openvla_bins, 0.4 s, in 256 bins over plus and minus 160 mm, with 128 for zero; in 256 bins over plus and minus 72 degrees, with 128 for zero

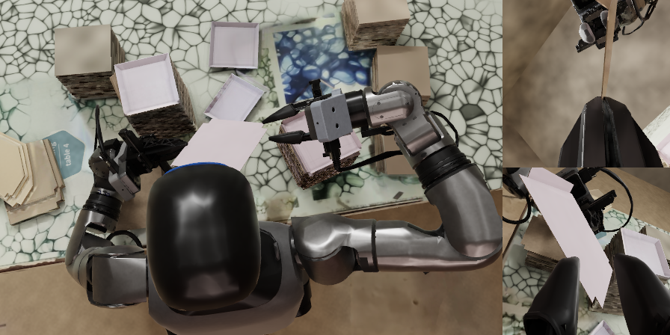R 29 -53 669, -94 20 27, -25 -96 -14, 20. L -108 -33 753, 86 -14 -50, 44 71 55, 0. Camera 948, 0 -25 -97

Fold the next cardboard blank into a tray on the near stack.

139 121 149 165 126 124 65 128 128 128 128 128 128 0
